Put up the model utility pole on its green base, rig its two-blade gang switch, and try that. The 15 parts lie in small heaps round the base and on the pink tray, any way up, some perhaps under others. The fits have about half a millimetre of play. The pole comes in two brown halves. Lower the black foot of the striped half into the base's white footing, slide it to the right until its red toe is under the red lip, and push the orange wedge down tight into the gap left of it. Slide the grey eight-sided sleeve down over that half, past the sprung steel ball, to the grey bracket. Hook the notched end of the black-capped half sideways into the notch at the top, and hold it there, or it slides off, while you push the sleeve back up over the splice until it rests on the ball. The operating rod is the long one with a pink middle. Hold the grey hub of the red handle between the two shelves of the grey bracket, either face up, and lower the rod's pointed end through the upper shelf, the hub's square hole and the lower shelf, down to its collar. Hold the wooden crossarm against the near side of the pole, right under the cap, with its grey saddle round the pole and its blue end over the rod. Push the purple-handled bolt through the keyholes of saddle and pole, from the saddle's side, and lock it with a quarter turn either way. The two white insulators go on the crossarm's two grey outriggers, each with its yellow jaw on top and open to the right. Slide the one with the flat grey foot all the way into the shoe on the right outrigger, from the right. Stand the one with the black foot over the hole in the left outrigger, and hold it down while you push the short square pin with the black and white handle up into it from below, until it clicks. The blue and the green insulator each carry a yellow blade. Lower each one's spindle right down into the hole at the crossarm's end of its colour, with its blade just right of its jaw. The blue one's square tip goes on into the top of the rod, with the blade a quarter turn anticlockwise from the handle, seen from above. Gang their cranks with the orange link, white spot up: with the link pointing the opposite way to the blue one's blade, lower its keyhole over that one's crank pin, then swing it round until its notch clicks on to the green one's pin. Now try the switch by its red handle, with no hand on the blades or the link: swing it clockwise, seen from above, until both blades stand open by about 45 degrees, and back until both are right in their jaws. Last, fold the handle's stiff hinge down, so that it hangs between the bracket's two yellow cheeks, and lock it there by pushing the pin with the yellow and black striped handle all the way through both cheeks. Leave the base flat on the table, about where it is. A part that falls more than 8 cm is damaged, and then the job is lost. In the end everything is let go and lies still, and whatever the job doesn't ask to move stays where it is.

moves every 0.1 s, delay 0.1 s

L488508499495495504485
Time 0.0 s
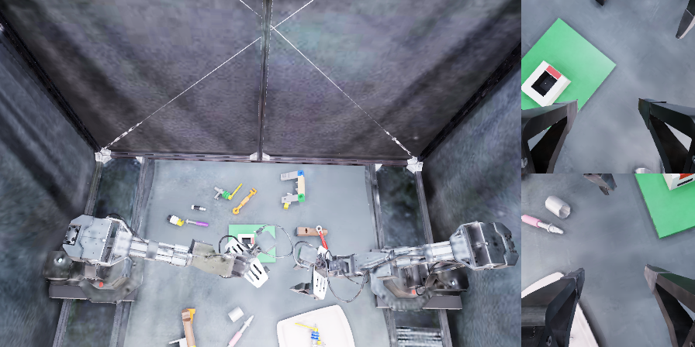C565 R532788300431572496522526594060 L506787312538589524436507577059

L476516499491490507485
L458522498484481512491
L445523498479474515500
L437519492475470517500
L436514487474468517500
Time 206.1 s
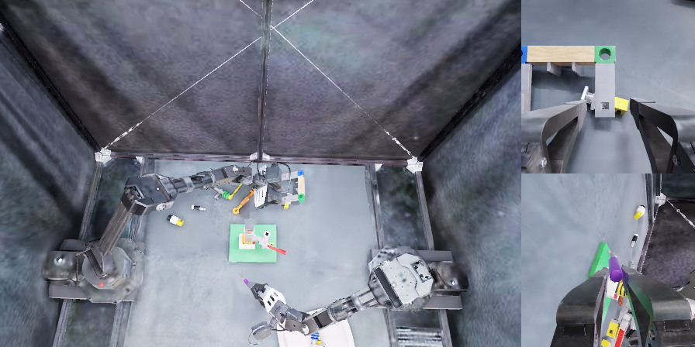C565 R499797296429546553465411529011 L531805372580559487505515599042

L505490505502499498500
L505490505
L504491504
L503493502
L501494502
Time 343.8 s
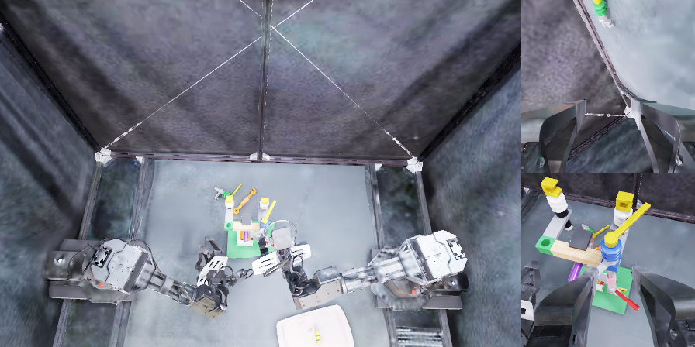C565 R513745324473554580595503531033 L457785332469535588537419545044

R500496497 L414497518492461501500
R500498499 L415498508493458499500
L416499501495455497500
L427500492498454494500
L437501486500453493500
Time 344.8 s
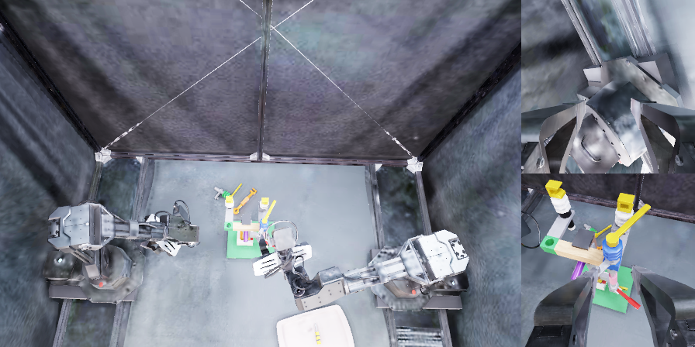C565 R513744323472554579595504532033 L410786328418558503446422533044

L523513504516459486500
L538514516519460484500
L548515525520462483500
L556516537519465482500
L562515544519468482500
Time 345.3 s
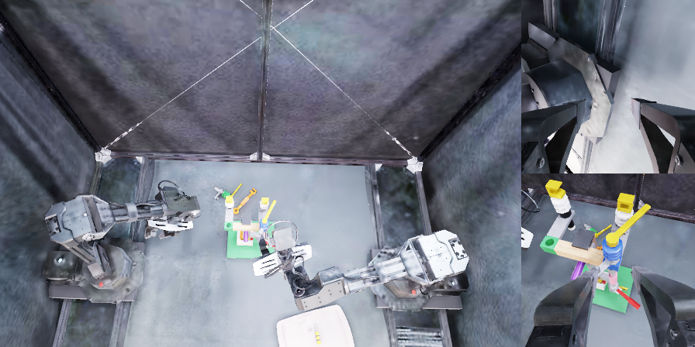C565 R513744323472554579595504532033 L426792334442579481426439472044

L565514550518472482500
L565512552516476482500
L564511553514480481500
L564510555513482481500
L563509555512484480500
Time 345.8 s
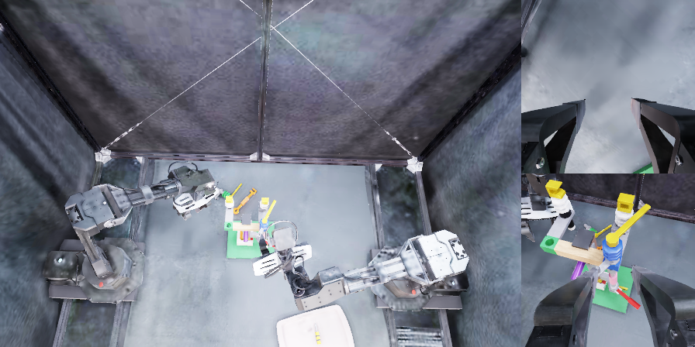C565 R513744323472554579595504532033 L455797355473596488430472434044

L563509554511486480500
L553510548508486481500
L544512544506485482500
L526515530503488488500
L512519519501492493500
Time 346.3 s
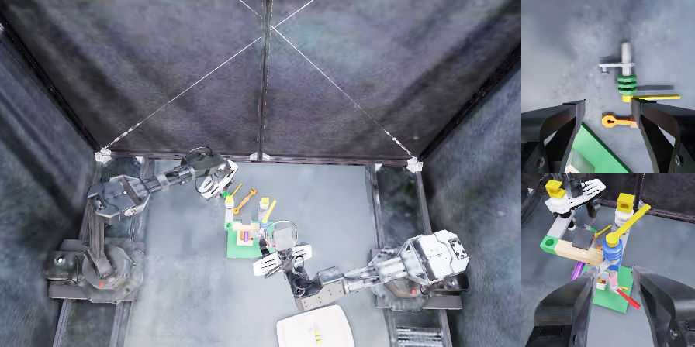C565 R513744323472554579595504532033 L477802374500600497442498419044

L504514509500496497500
L502508506
L500504504
L500503503
L500502503
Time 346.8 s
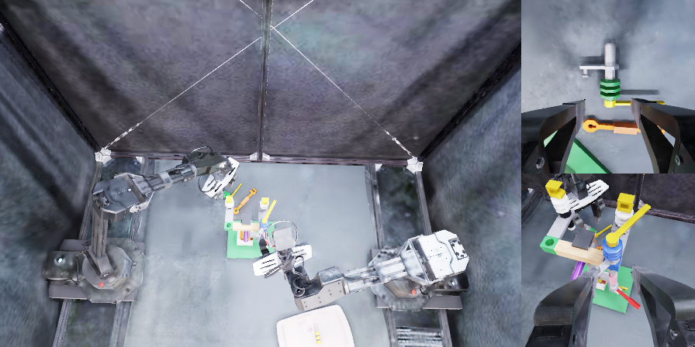C565 R513744323472554579595504532033 L478804374502600497443499418044

L500502503
L500502503
L500501503
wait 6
L500508500
L500516499
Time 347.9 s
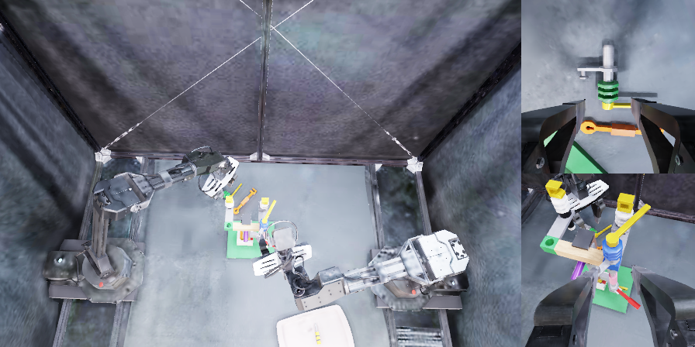C565 R513744323472554579595504532033 L478805375503600497444499417044

L500521499
L498523497
L497522496
L496520496
L496513496
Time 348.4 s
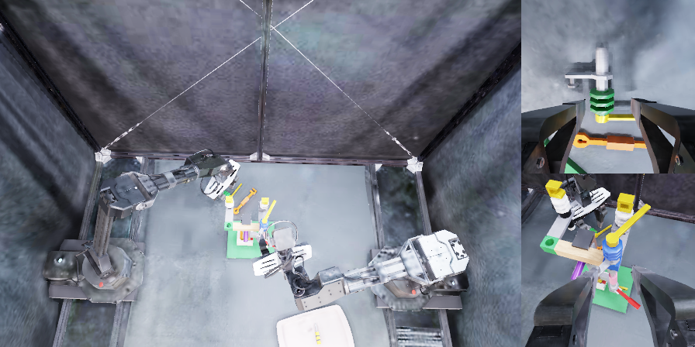C565 R513744323472554579595504532033 L479813376503600498444500417044

L496508495
L496505495
L496505495
L496504496
L496504496
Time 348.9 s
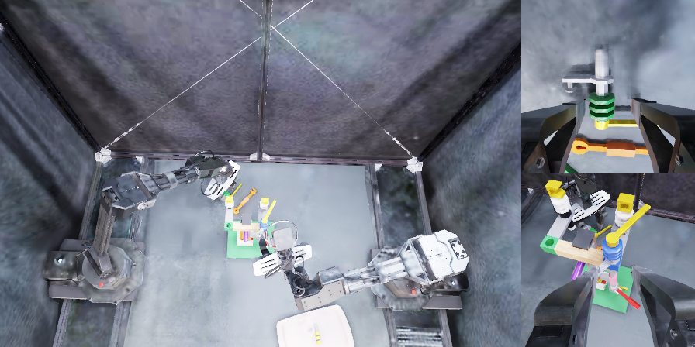C565 R513744323472554579595504532033 L479814376503600498444500417044

L497503497
L498502498
hold
hold
hold
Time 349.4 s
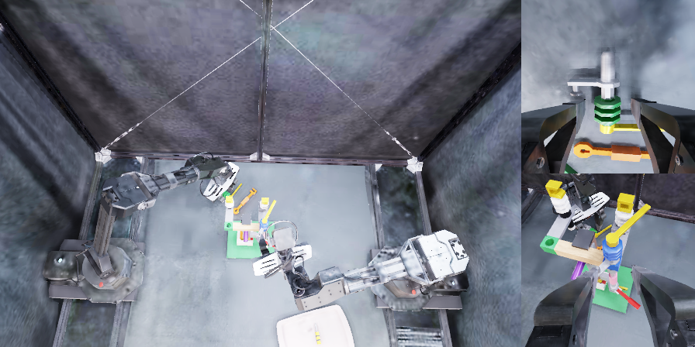C565 R513744323472554579595504532033 L478815375502600497444499417044

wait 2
L500500500500500499460
L500500500500500500460
L501499500500500500471
L500499500500500500478
L500499501500499500478
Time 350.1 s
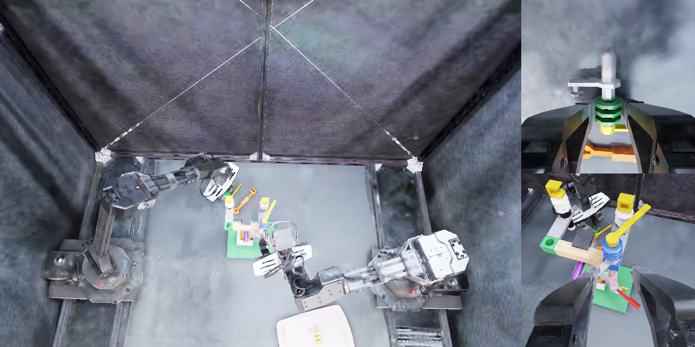C565 R513744323472554579595504532033 L478815375503600497444499417024

L501499501500500500478
L500489500
L500479500
L502470501
L504463503
L505471504502500497490
L504481504502500498490
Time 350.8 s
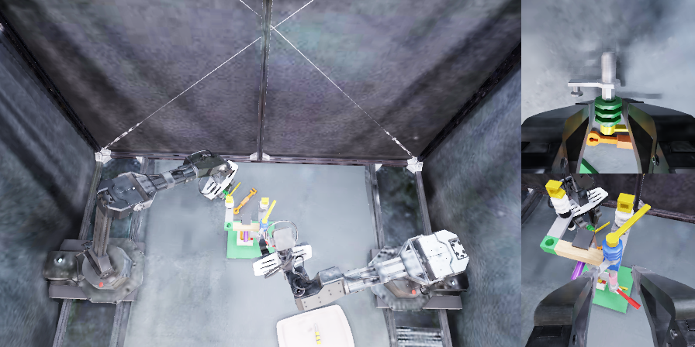C565 R513744323472554579595504532033 L476808374501600495444496417024

L505488504
L505489504502500498490
L504490504502500498490
L504490503502500497490
L504491503
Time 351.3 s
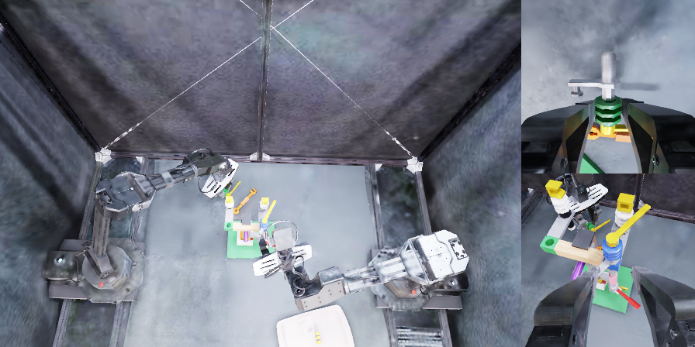C565 R513744323472554579595504532033 L477806375501600496444498417024

L503495502
L501498501
hold
hold
hold
hold
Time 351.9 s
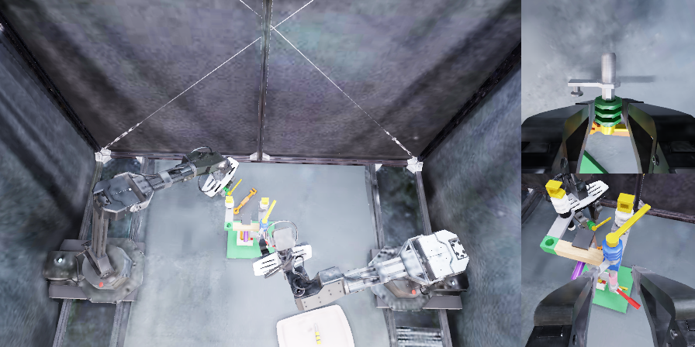C565 R513744323472554579595504532033 L478805375503600497444499417024

hold
R488499497495496502500 L499492490497499498490
R476498494489493504500 L496483481494498495490
R459498492482488507500 L490469466491497491490
R447501493478485509500 L484461457489496489490
R450514494479484506500 L480455450488495486490
R458524495481485504500 L478454446487495485490
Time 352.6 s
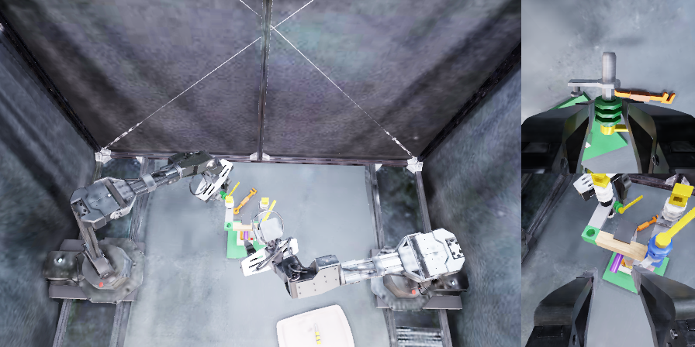C565 R497744319453568557586521546033 L475789362519597487447499415024

R470526496486489502500 L478456443486495484490
R478522497489493501500 L479458440485495483490
R487513498494496500500 L482460438484496480490
R493507500497498500500 L484461438483497478490
R496502501 L490459439481498475490
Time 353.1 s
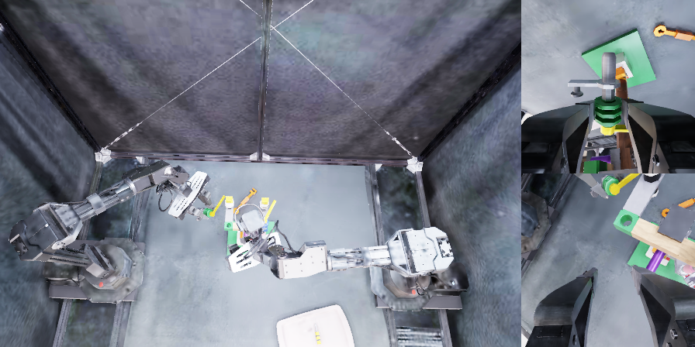C565 R489752318447574541581529552033 L468766337549582472452499412024

R497502501 L496456441480499472490
R497501502 L511451453477500469490
R497501501 L522446466476501466490
R498501502 L537454494477501467490
R499502502 L547462515478500469490
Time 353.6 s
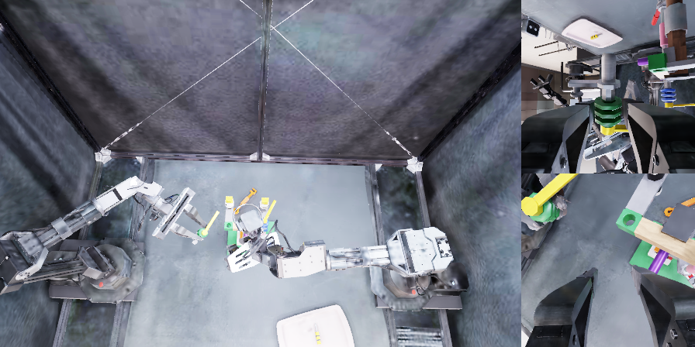C565 R488752318447574540581530551033 L475739319581533452449502414024

L545484529480497475490
L539497534484494478490
L524511525489495487490
L512520515491496494490
L505519507493498499490
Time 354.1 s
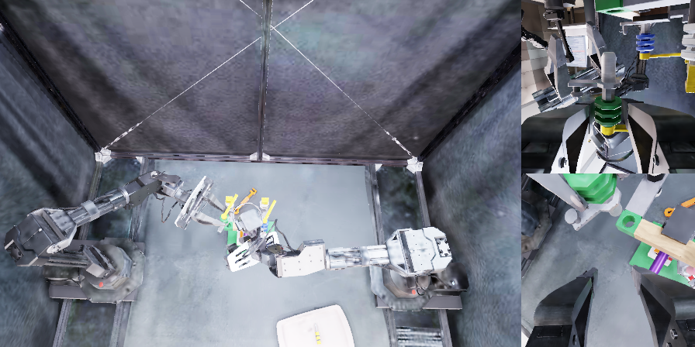C565 R488753318447574540581530551033 L486736327588505453453503412024

L503515505494499501490
L502512504495499501490
L502511503496499502490
L501511503496500502490
L501511503496500502490
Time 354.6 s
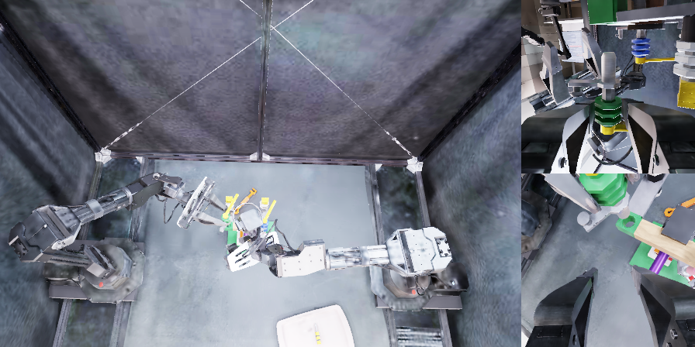C565 R488753318447574540581530551033 L486737327588504454453502412024

L501509502496500501490
L501505501
L500502500
L500500500
hold
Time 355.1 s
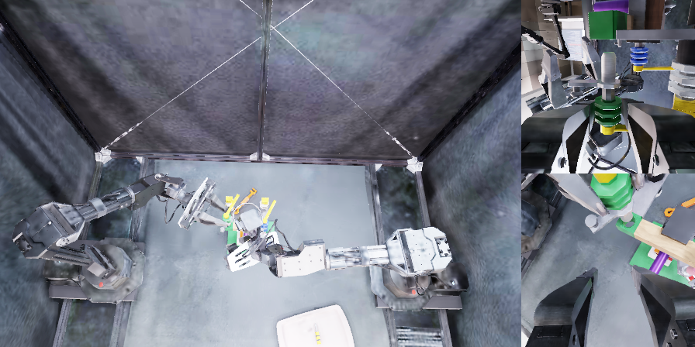C565 R488753318447574540581530551033 L487739328588503453453499412024

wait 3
L501504500501500502490
L501508500501500504490
L502510500501500504490
L502506501
L501506500
L501507500
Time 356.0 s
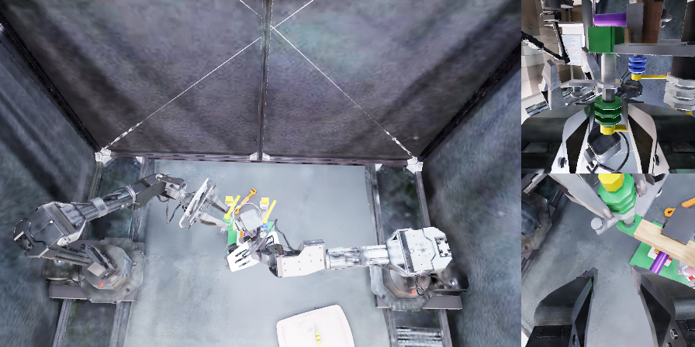C565 R488753318447574540581530551033 L487742328588507454454498411024

L500509500
L500507499
L500504499
hold
hold
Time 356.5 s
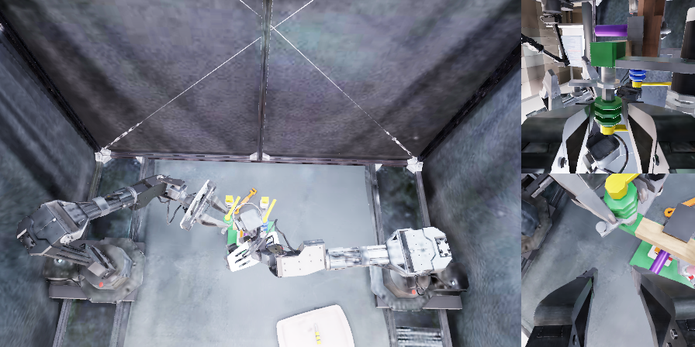C565 R488753318447574540581530551033 L487745328588507454454498411024

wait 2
L500503500499500501490
L500506501
L500506501
L500506500
L500507500
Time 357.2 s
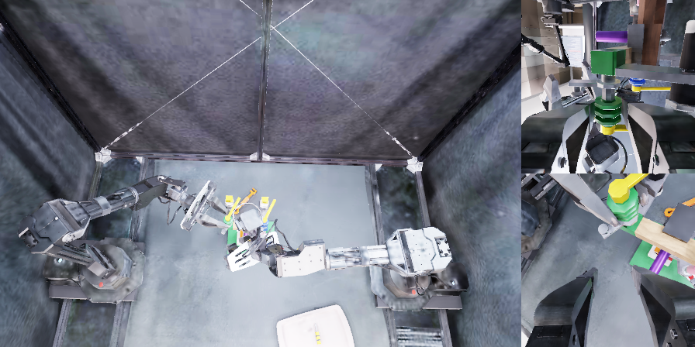C565 R488753318447574540581530551033 L487746328588507454454497411024

L500508499
L500505499
L500502499
hold
hold
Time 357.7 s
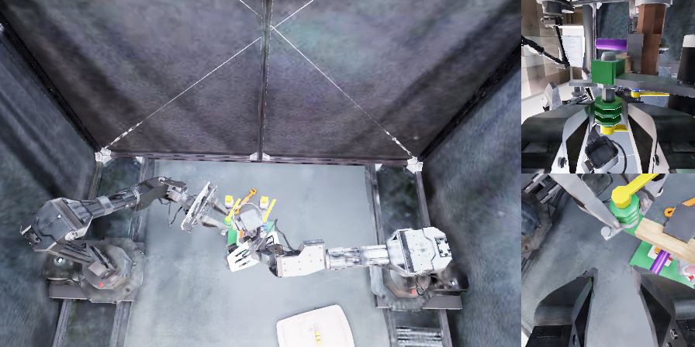C565 R488753318447574540581530551033 L487748328588507454454496411024

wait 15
L500500501500500500514
L500501500500500500511
L500500500500500500508
hold
hold
hold
R492490506502501506500 L493499504
R486481514504503511500 L485498507
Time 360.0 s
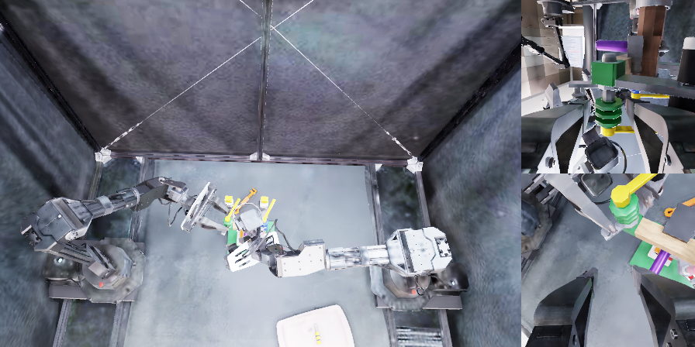C565 R488752319446573541580531551033 L487749328588507453453496412034

R476459514505501518500 L475497513
R470441512506499523500 L468495515
R470427507507497525500 L477496511
R472420503507496526500 L489497504
R477414499507495527500 L497499497
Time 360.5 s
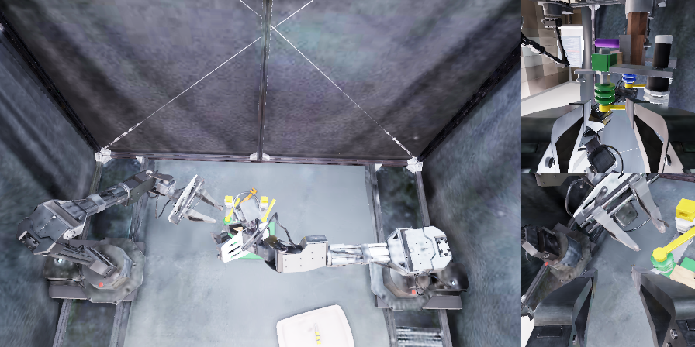C565 R476729323426550545567550556033 L478748334589507454454497411034

R482412497508494527500 L498498497
R489409494508493527500 L499498498
R495407493508493527500 L499498499
R502404491508494527500
R508402491508494527500
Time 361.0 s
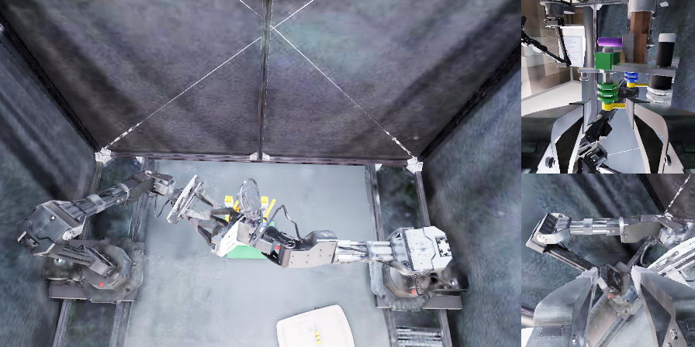C565 R469695320410513541539563567033 L477748333588507454454497411034

R514403489509493526500
R519404487510493526500
R525404486511493526500
R529407485511492526500
R535409483513491525500
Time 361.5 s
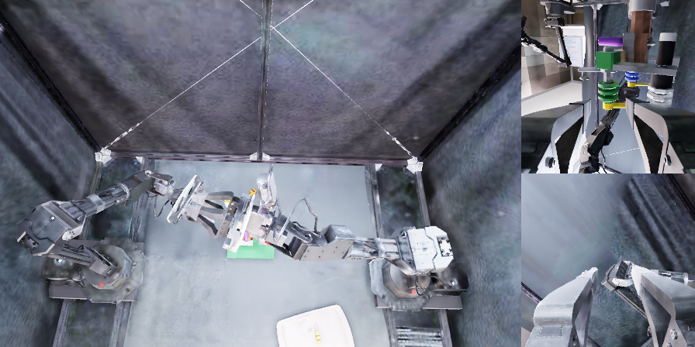C565 R473658314408474529507562578033 L477748333588507454454497411034

R539412482515491524500
R543416481520489525500
R545421480524487526500
R522464497525487516500
R496506515523489506500
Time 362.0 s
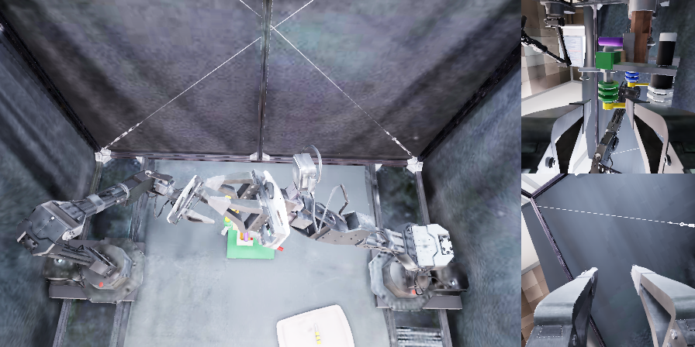C565 R487627308420440495473528592033 L477748333588507454454497411034

R474543532513492495500
R462562538506494488500
R461571537501496483500
R464572536498497482500
R470573538496499481500
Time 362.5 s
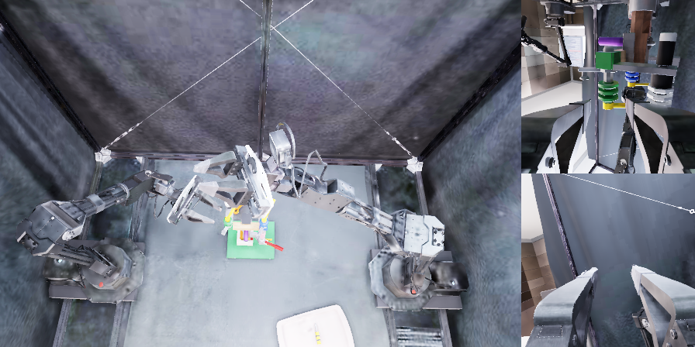C565 R475650322412454485470526592033 L477748333588507454454497411034

R473574539495499480500
R478575540493500480500
R482576540493501480500
R488576540491501480500 L485512492503504505500
R492576539491502480500 L470522484505507509500
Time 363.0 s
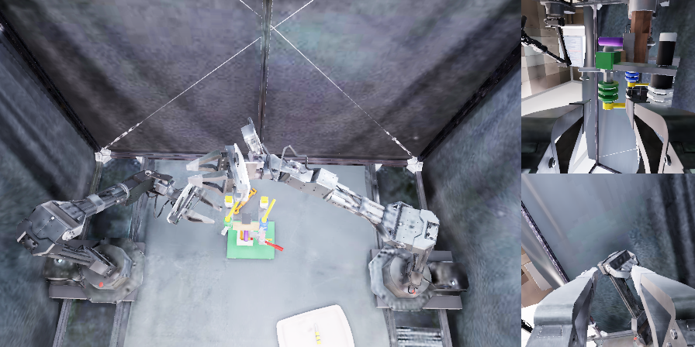C565 R466682339403481487480543588033 L476749332587509452452497412034

R497577540490503480500 L454534476509513514500
R501576539489503480500 L446542470512517517500
R505577537488503480500 L439547470514523520500
R509576536488504481500 L436548473516527521500
R514576534487505481500 L436544488518532521500
